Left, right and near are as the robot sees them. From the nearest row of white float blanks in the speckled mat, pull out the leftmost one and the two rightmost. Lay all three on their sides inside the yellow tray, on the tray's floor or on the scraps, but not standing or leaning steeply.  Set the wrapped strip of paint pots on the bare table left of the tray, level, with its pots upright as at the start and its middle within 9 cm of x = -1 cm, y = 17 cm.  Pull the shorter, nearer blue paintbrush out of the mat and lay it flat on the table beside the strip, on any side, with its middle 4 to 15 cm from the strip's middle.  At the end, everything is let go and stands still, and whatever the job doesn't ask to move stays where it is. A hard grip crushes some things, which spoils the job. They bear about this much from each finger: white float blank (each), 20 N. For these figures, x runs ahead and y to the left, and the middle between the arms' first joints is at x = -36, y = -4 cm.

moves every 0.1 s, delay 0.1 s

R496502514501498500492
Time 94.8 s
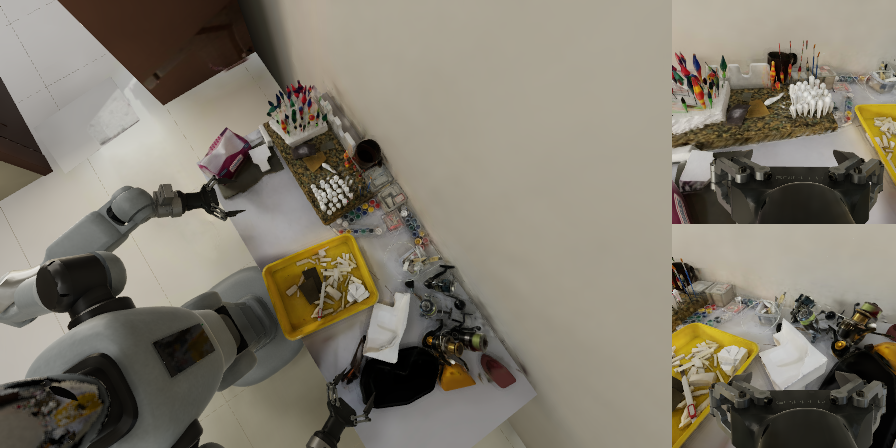C579 R520735181553555565577500437101e397699101 L424737317578557527534498406102e301690232

R492504529501496499492
R490503538502495499494e512499490
R492500528502496499500e512494487
R490502527501496500492
R490504532502496500492
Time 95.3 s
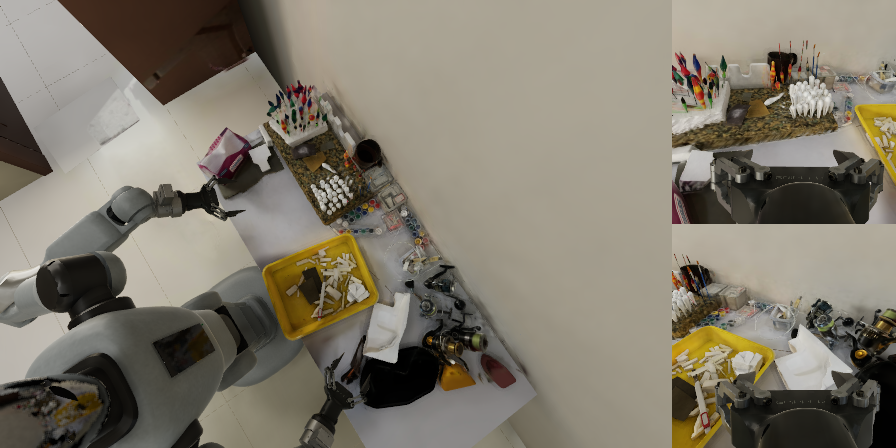C579 R516737195549554569581501441091e401700098 L424737317578557527534498406102e301690232

R489503539503494499494
R492502527502496499500e515502493
R493503526501497500491e517502492
R490505531501495500492
R489503538502494499494
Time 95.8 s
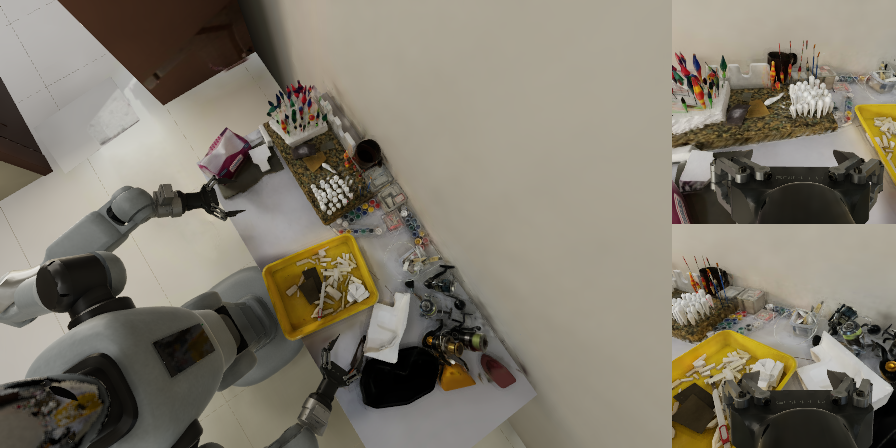C579 R512738209545551573585501447080e407703098 L424737317578557527534498406102e301690232

R493502525502497499500
R492503525502497500492
R491505531501496500492e521511501
R490504537502495500494e526514502
R492503526502496500500
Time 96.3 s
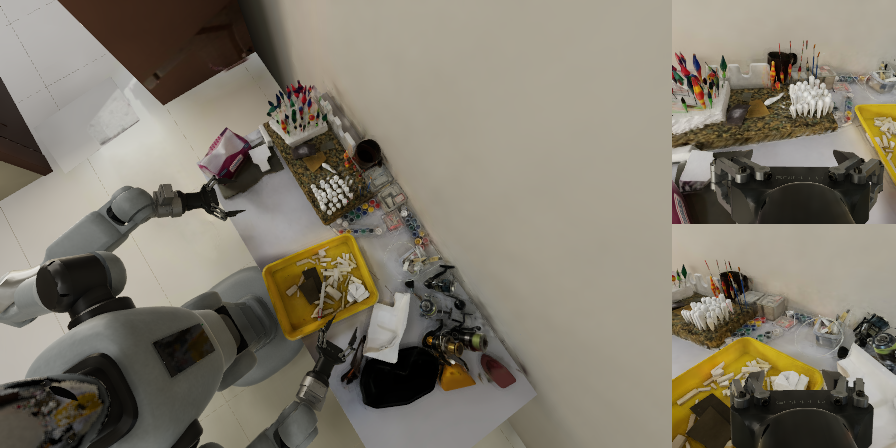C579 R507740225540548578589502454072e416710101 L424737317578557527534498406102e301690232

R493504525501496499492
R492505531501496499492
R490504537502495499494
R493503525502497500500e516510507
R493503525502497500492e517510507
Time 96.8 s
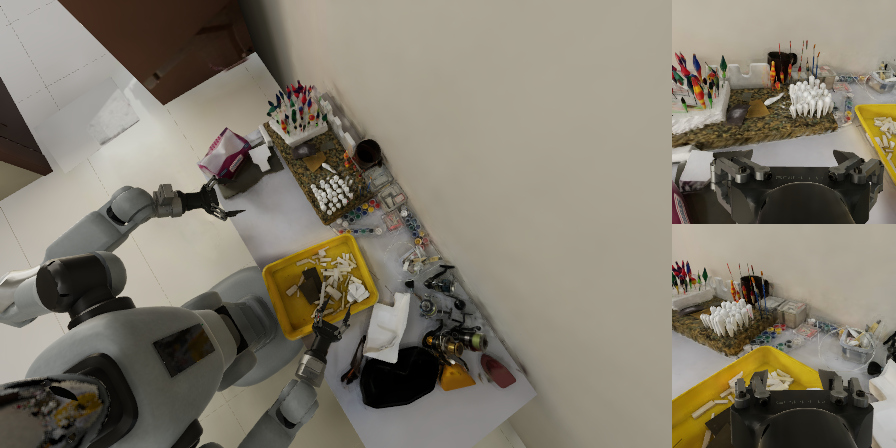C579 R503742238535546581591502459063e424716106 L424737317578557527534498406102e301690232

R491505531501496499492
R489505537502495499494
R492503525501497500500
R493503525501497500492
R492504531502496499492
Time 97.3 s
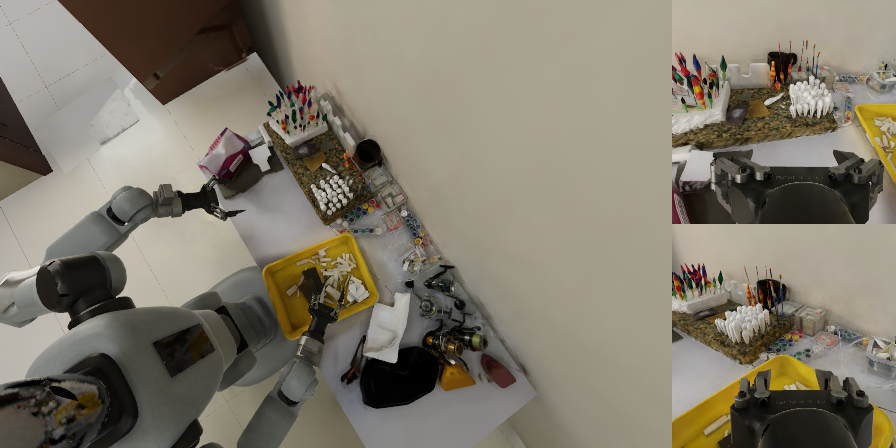C579 R499744251531544584593502465054e430722111 L424737317578557527534498406102e301690232

R490505537502495499494e519514520
R493504525501497500500e516509513
R493503525501497500492
R491505531501496500492
R490505536502495499494
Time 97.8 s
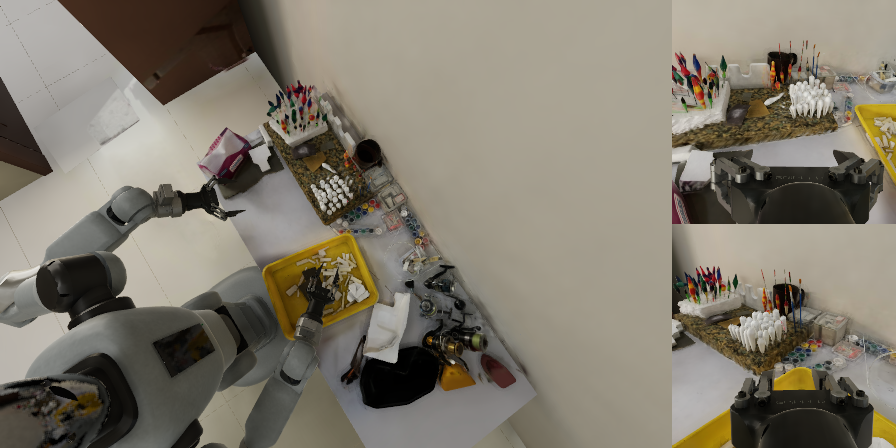C579 R494746266526542587596502471043e436727120 L424737317578557527534498406102e301690232

R493504525501496499500
R492504525501496500492
R492505531502496500492
R490505537502495500494
R492505525501496500500e518504514
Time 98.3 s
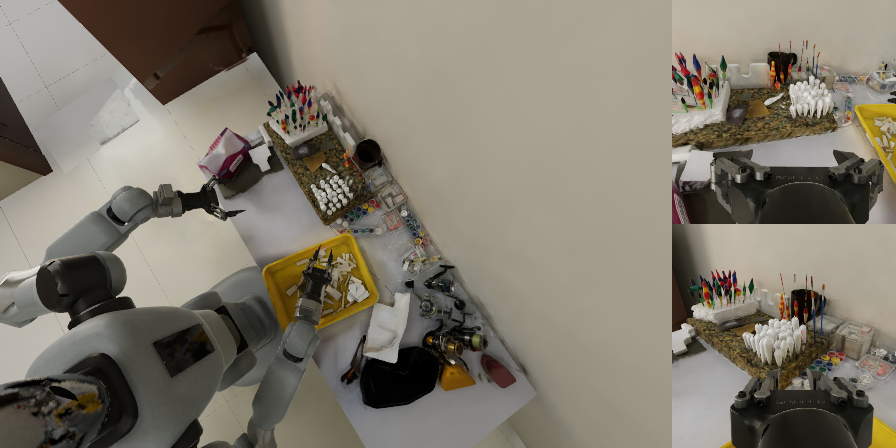C579 R490748282519539590598502479034e442732132 L424737317578557527534498406102e301690232

R494505525501496499494e521503514
R495509530501496498494
R494509535502495499500
R495507525501496500500
R499508520500497500500e521500512
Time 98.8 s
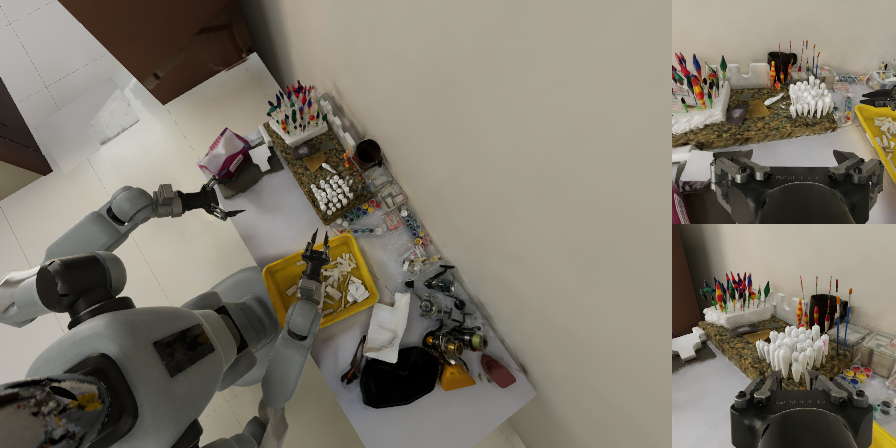C579 R487751295513536592599502485028e450734140 L424737317578557527534498406102e301690232

R500507519501497499500e523499510
R502508517501497499500
R500508513500498500500
R499506512500498500500
R499504510e516497504
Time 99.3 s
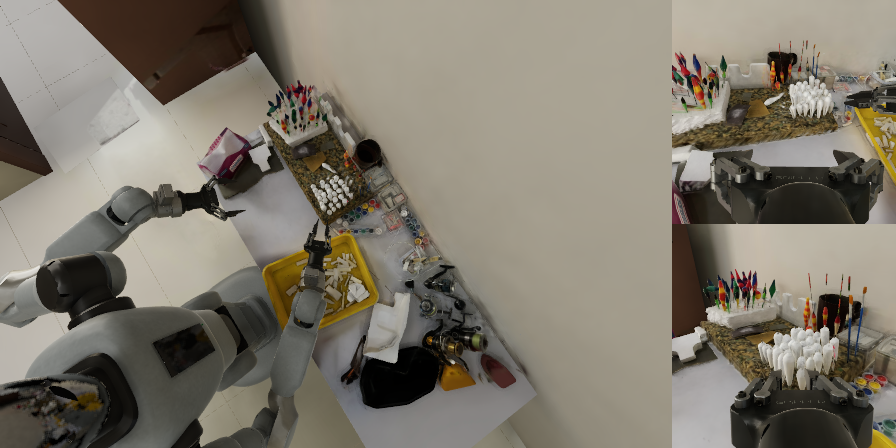C579 R487753302510535593599501489028e456734145 L424737317578557527534498406102e301690232

R500503507501498499500e518496502
R500503505
R500504505
R499503506
R499502507500498500500e513497503
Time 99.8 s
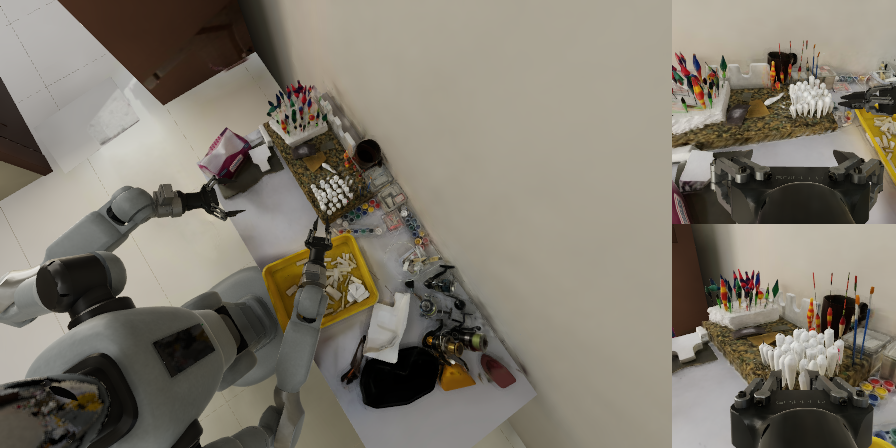C579 R487755305509534594600501490028e460733147 L424737317578557527534498406102e301690232

R499502505e515496501
R502501501
hold
hold
hold
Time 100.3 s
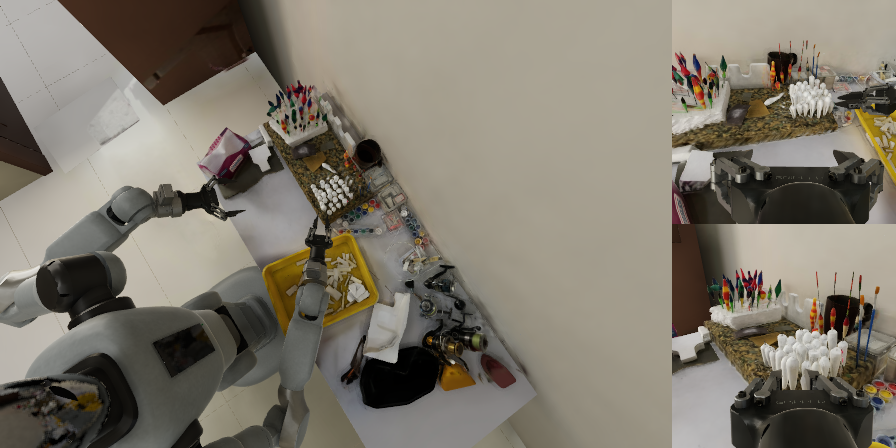C579 R487755306507534594600500492028e463733149 L424737317578557527534498406102e301690232

R501502506
R501503510
R501503511
R501503509
R502503507e512497505
R501503506e514496503
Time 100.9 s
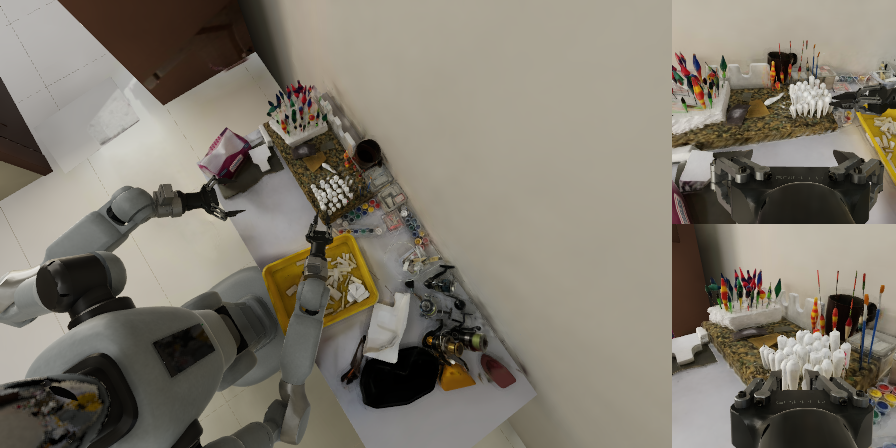C579 R487756310507534594600501492028e464733152 L424737317578557527534498406102e301690232

R501503505
R501503506
R501502506
R500501504500500500495
R500500502500500500495e506498500
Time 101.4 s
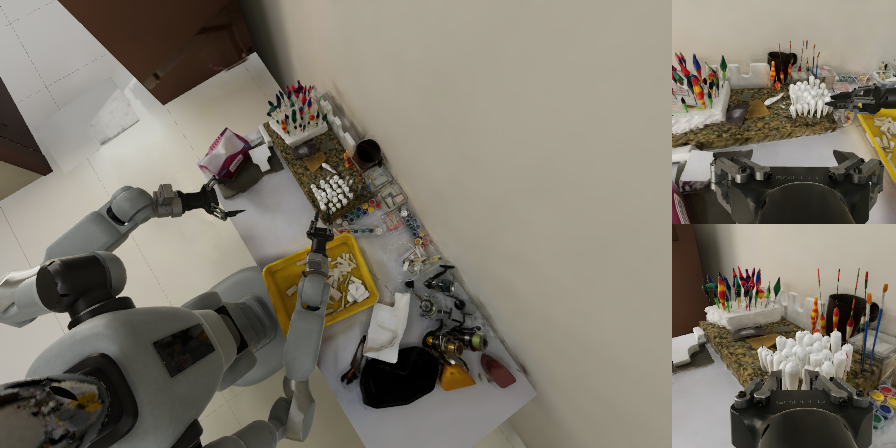C579 R488757313507534594600501492026e468732153 L424737317578557527534498406102e301690232

R500500501500500500491e506498499
R500501500500500500491
R500501500500500500491
R500501500500500500491
R500501499500500500492
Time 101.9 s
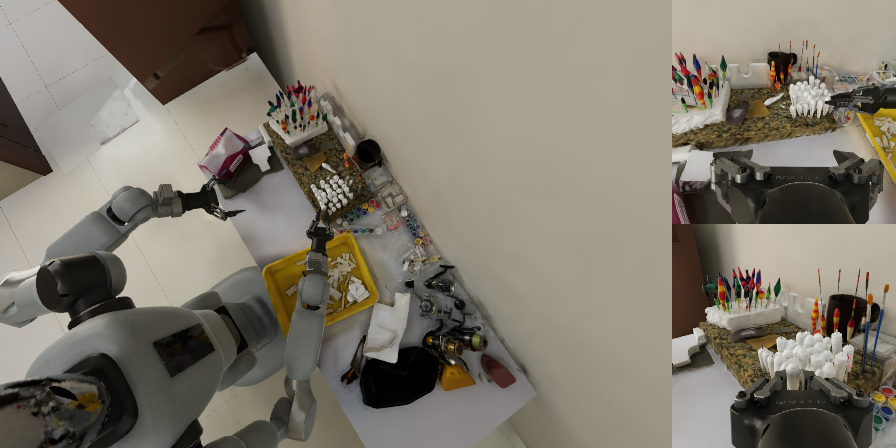C579 R488757313507534594600501492018e469731154 L424737317578557527534498406102e301690232

R500501499500500500495
R500501500500500500506
hold
hold
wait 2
R499479494498501501500
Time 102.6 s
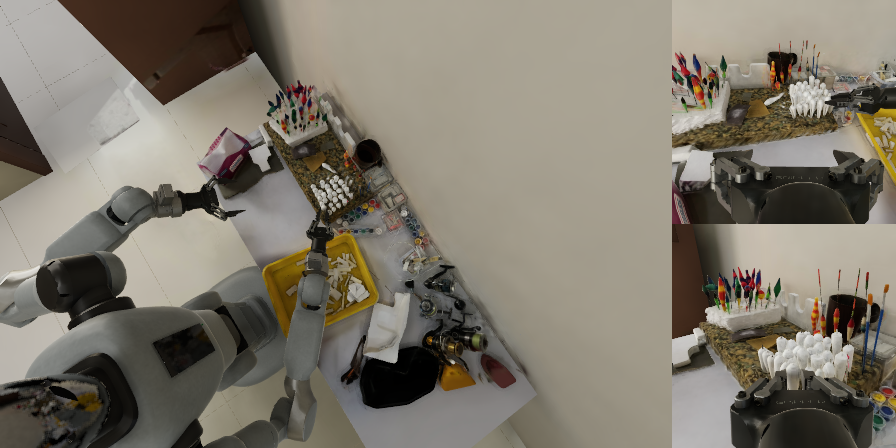C579 R488757313507534594600501492018e468731153 L424737317578557527534498406102e301690232

R498457489497502502500
R496464479496504504500
R494486471493506505500
R493502469491506506500e497499482
R493499470492507506500e522488479
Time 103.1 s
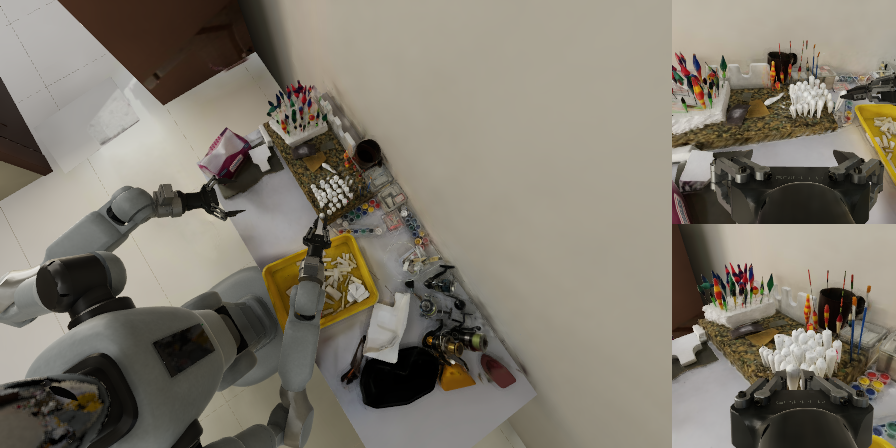C579 R486750301512548587598507483018e470730148 L424737317578557527534498406102e301690232

R494501467491507505500
R492502469491505503500
R493502470491505503500e539476486
R492503468491505505500e533478488
R494502470492505504500
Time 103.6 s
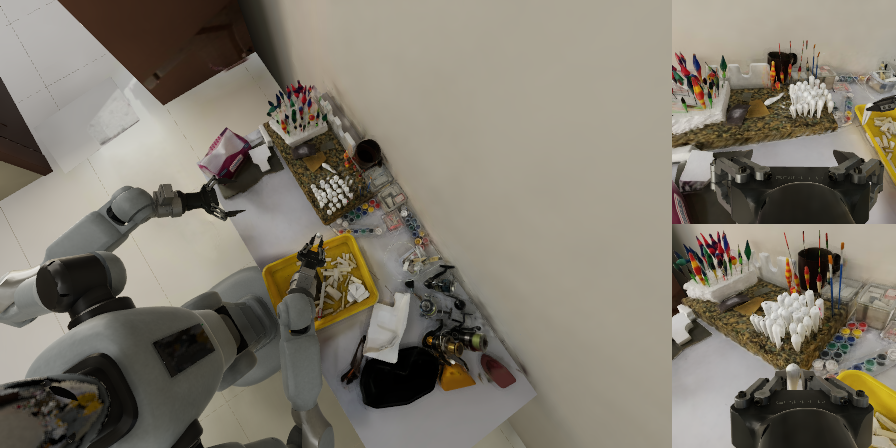C579 R484755283517565574594513467018e485721139 L424737317578557527534498406102e301690232

R493502470492505505500
R490504468491506506500e514488493
R494502470491506505500e514488495
R493502471491505505500
R493503468491506505500
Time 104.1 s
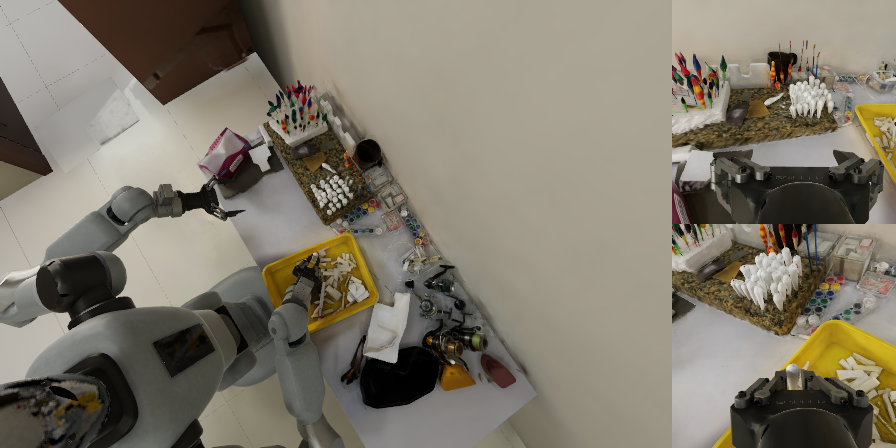C579 R481759266517579559588515454018e491716135 L424737317578557527534498406102e301690232

R493503470492506505500
R493503470492506506500e512489495
R494504468491507506500e518485496
R497503470491506504500
R493504470491506505500
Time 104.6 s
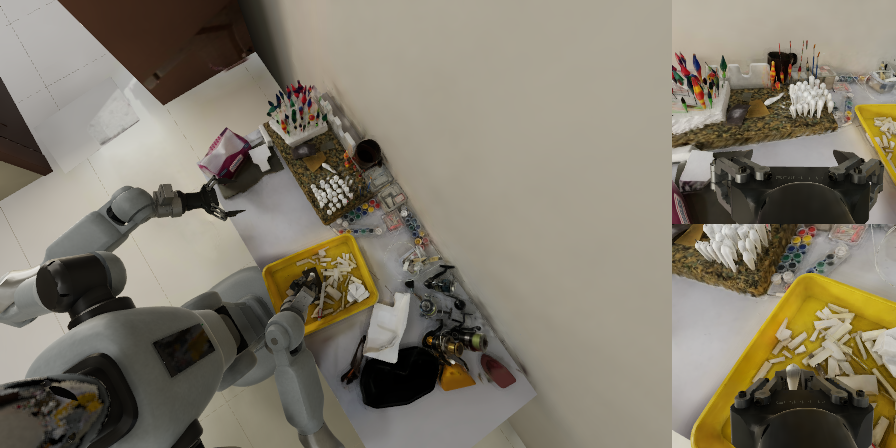C579 R479762251515589544581514443018e493713133 L424737317578557527534498406102e301690232

R493505468490507506500e513487496
R494505470491506506500e518482496
R497505470491506505500
R495508468490507506500
R495507474492506505500e518481499
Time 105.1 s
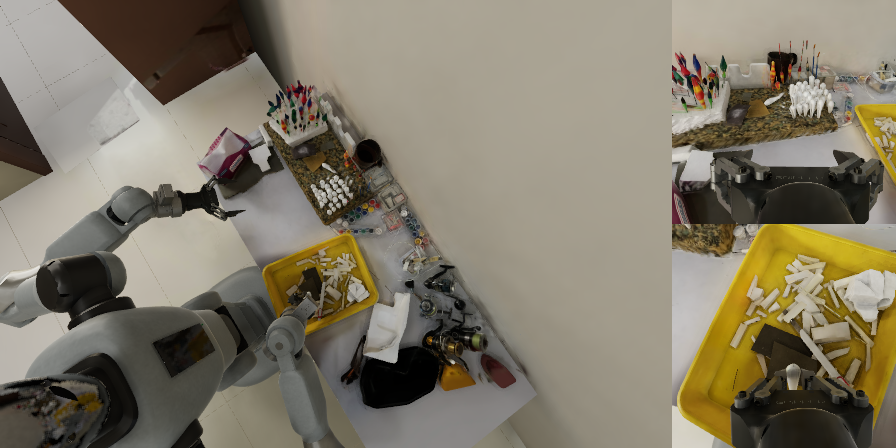C579 R475767233508597523570511429018e499706132 L424737317578557527534498406102e301690232

R498511478491506505500e525476506
R498515481490506505500
R500515485491506504500
R499508492495503502500e514487508
R501508496496502502500e514487509
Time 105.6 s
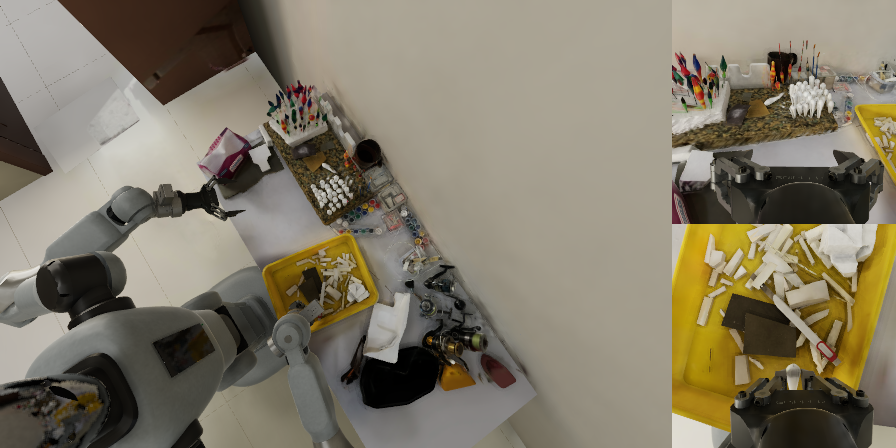C579 R474773225502600509563505422018e506700134 L424737317578557527534498406102e301690232

R500510496496502503500
R501510497496503502500
R499508498496503502500e511490511
R498507498497502502500e514485512
R502505499498501501500
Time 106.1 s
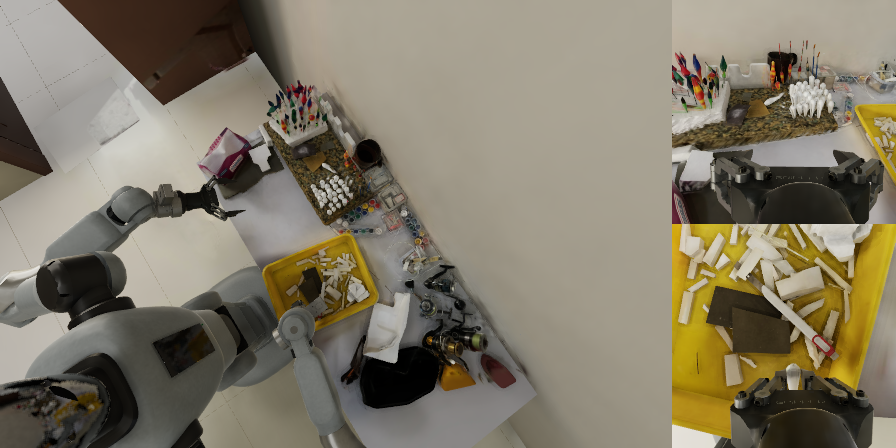C579 R474777223499600503559503419018e510696138 L424737317578557527534498406102e301690232

R500505498498501501500
R499505498498502501500e510488510
R498505498497502502500e513484512
R501503499
R501502501500500500514
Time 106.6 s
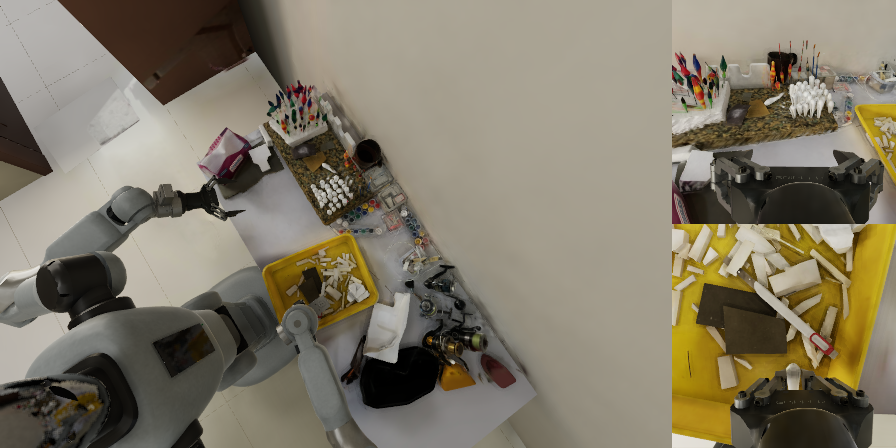C579 R474780222497600498557501418018e514691141 L424737317578557527534498406102e301690232

R500500501500500500512e504495503
R500499501500500500509e504495503
R500499502
R499499501
R499499501
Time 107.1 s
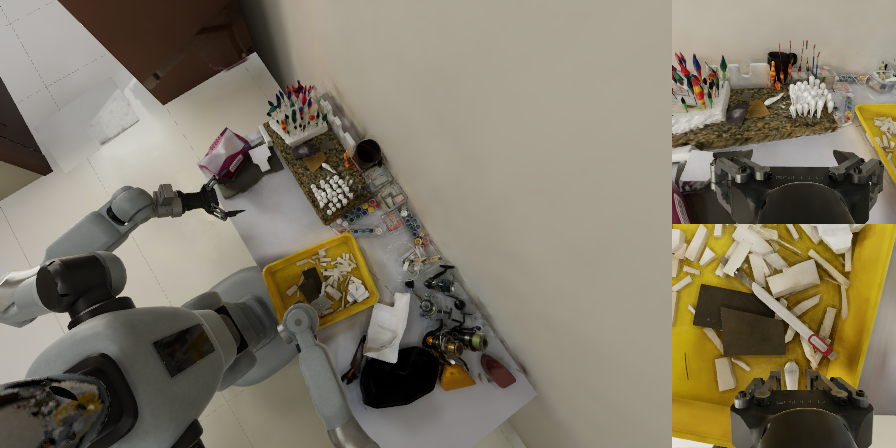C579 R474780222497600499557501418029e515689142 L424737317578557527534498406102e301690232

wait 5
R500479503505498494500
R501458506511497488500
R499460517512496487500
R500474526511496489500e511487522
R499485525508497492500e513484527
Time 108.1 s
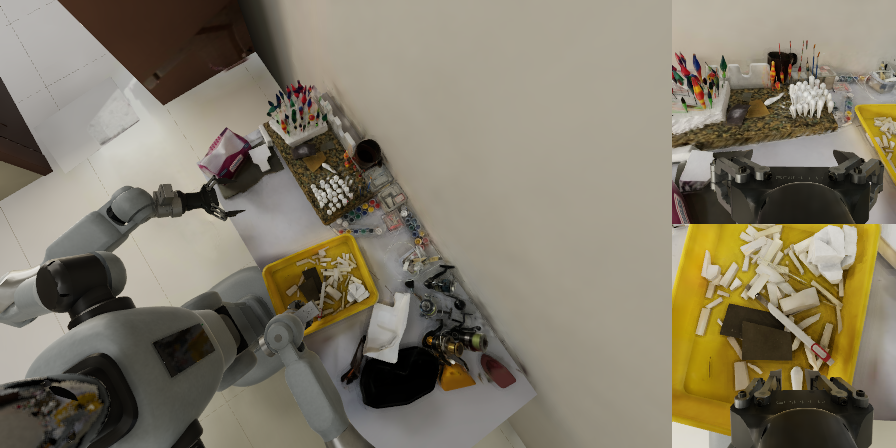C579 R475767229513598514560504420029e517687144 L424737317578557527534498406102e301690232

R503491527507497491500
R503494533507497491500
R503496535507497491500e505495536
R503498522505498494500e507487528
R504497523505498494500
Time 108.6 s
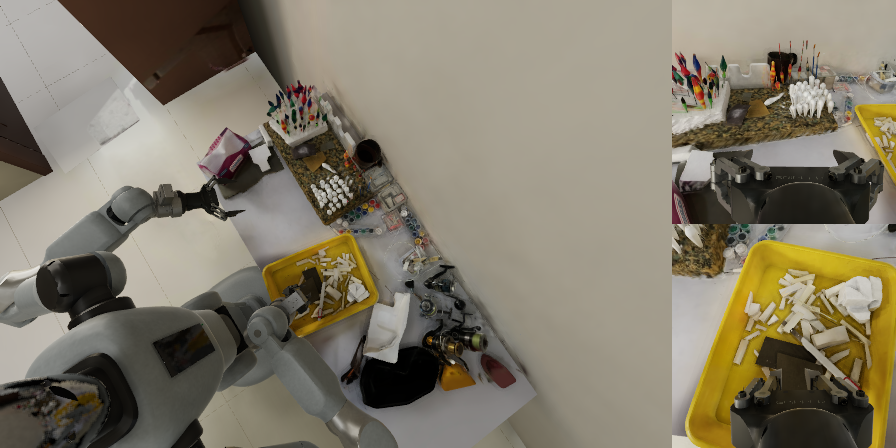C579 R476763245526592529564506424029e520683161 L424737317578557527534498406102e301690232

R506496530506498491500
R505496536507498490500
R503499522504499494500e502488528
R503499521505499494500e502484529
R507495531507498491500
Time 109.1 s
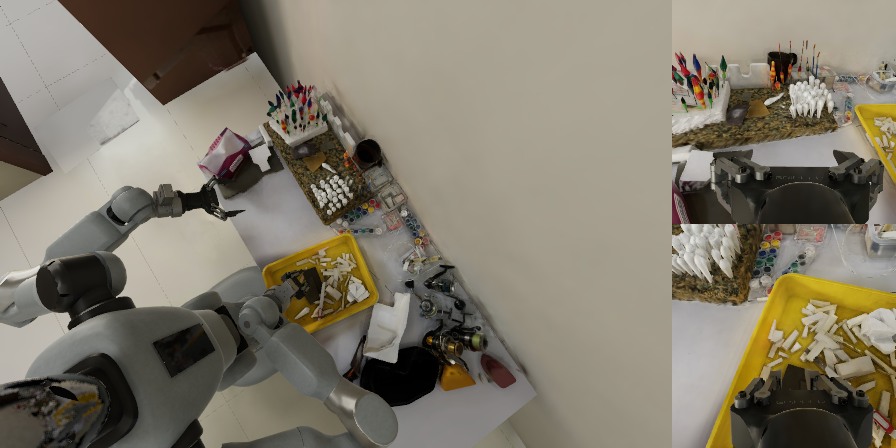C579 R477761258536585539567506426029e519681173 L424737317578557527534498406102e301690232

R505496536507497491500
R505498523504499494500
R505498522505499494500
R505496530507499491500e493497527
R504497535507498491500e490500531
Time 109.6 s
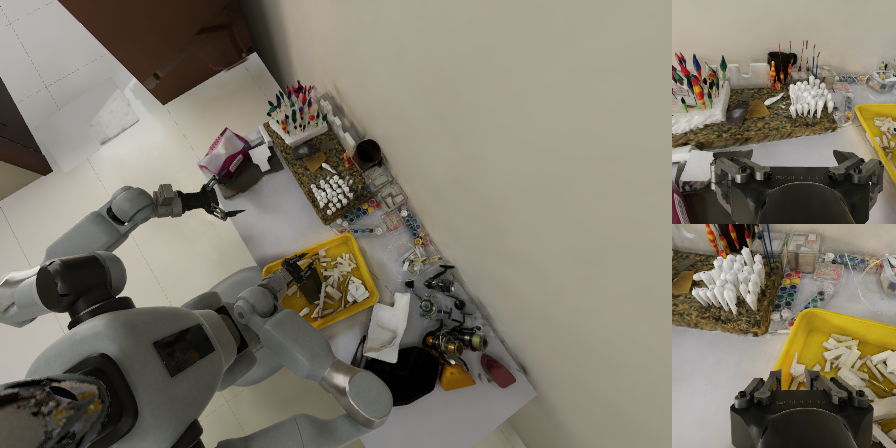C579 R478758275546572551571506429029e516680185 L424737317578557527534498406102e301690232

R504498523504498494500
R507500522505499493500
R507498531508499491500
R506500533508499490500
R511503532508498490500e486522506
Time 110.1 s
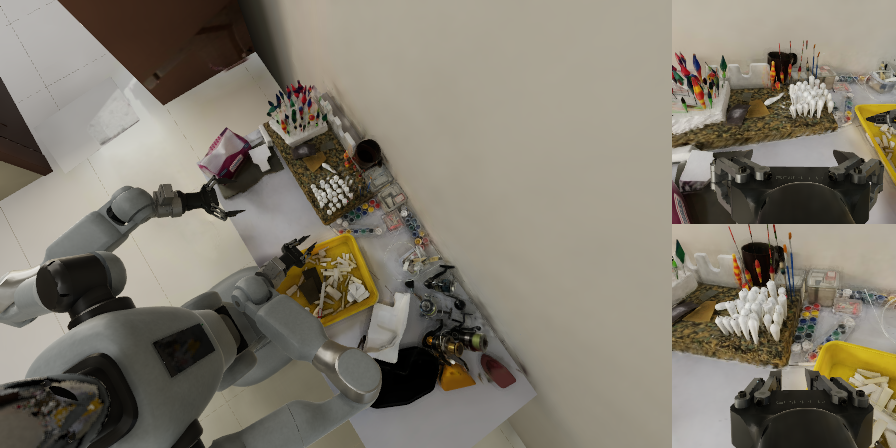C579 R480756290553557563574504433029e512683194 L424737317578557527534498406102e301690232

R513506529508498490500e487529497
R513508522506500492500
R508506513503500495500
R508505511503499496500e492521490
R509506510504499495500e491527484
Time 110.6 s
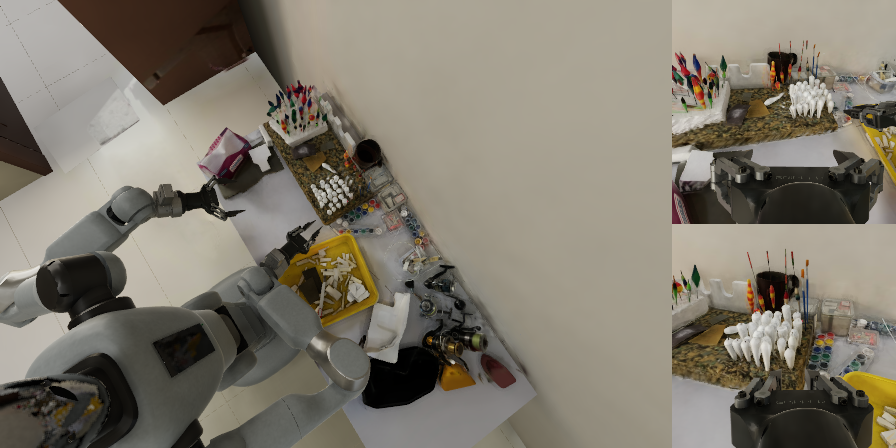C579 R484757300557544570577502436029e507691195 L424737317578557527534498406102e301690232

R510510506503501496500
R508507506503501497500
R506504506502500497500e492519488
R505505504501500498500e491522484
R506507501501501499500
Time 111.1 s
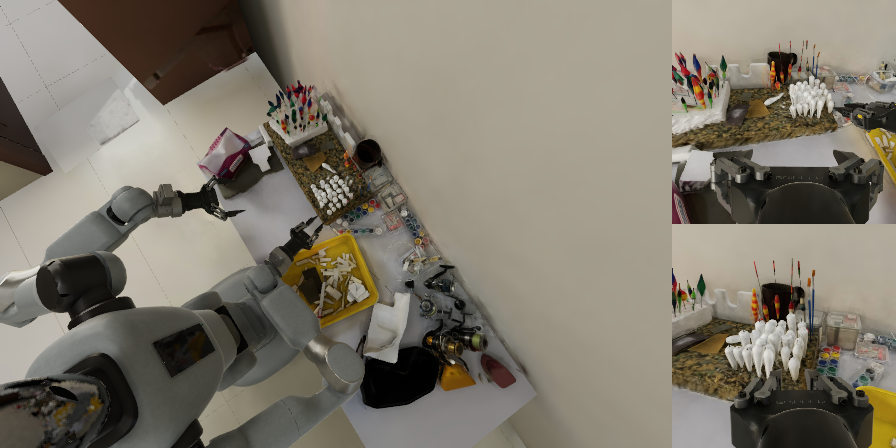C579 R487760303559538572577501436029e504700190 L424737317578557527534498406102e301690232

R506504504502500498500
R506503504e492515489
R504504503501500498500e490518486
R505504500
R503503499
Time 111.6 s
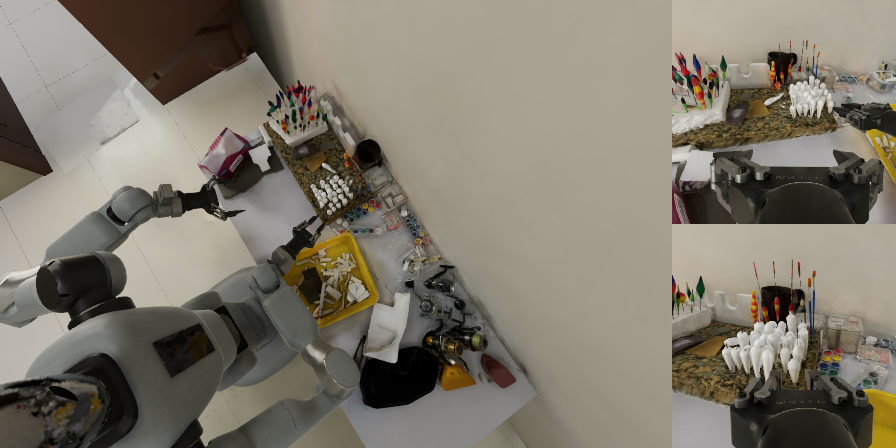C579 R488761305559534573578501437029e501706185 L424737317578557527534498406102e301690232

R502500500
hold
hold
R502501500
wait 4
R504502504
R506503507
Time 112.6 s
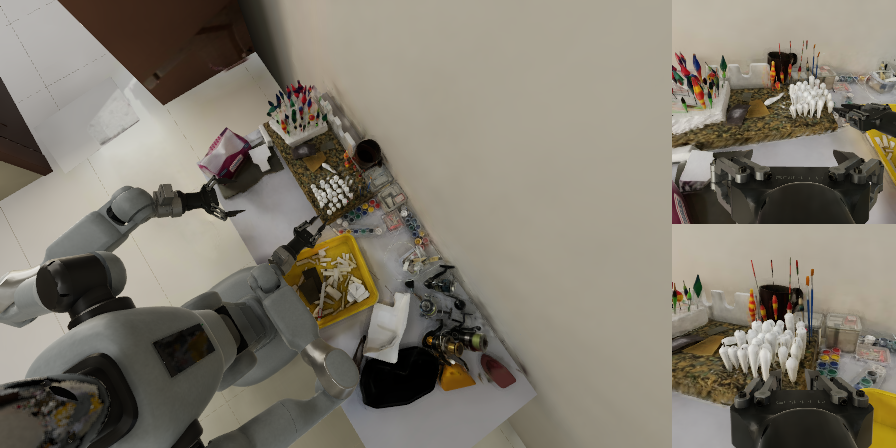C579 R490761306559534573577500437029e499707185 L424737317578557527534498406102e301690232

R508504508e493510495
R506503507e491512492
R506505503
R505504503
R505503504
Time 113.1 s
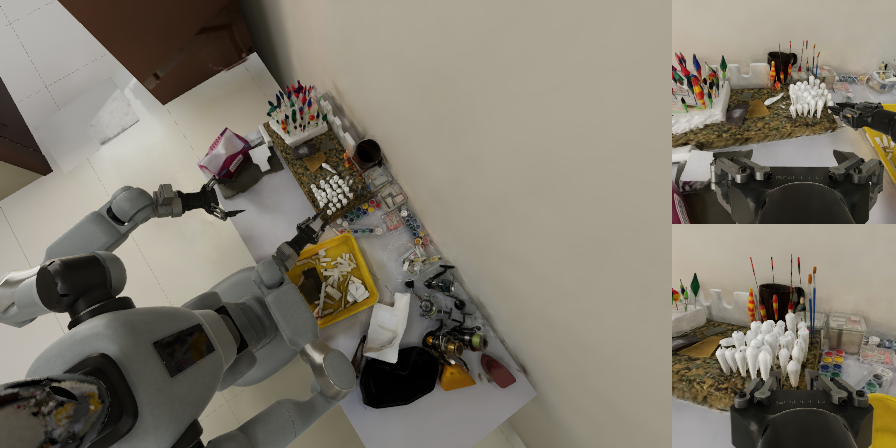C579 R492763309560534573577500437029e497710183 L424737317578557527534498406102e301690232

R504502504e493509495
R504502504e492510493
R503504500
R502502500500501500495
R501500500500500500495
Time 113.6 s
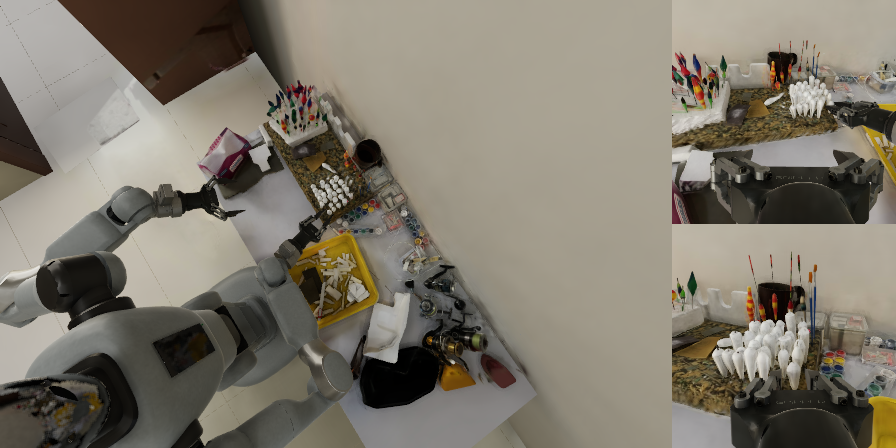C579 R493764310560534573577500436028e496712182 L424737317578557527534498406102e301690232

R500500500500500500491
R500500500500500500491
R500499500500500500491
R500499500500500500491
R500500500500500500492
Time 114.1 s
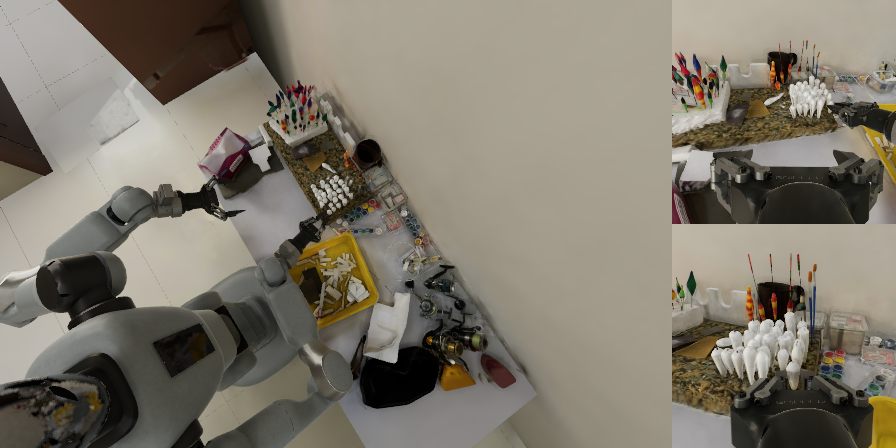C579 R493764310560534573577500436017e495712182 L424737317578557527534498406102e301690232

R500500500500500500492
R500500500500500500495
R500500500500500500506
hold
hold
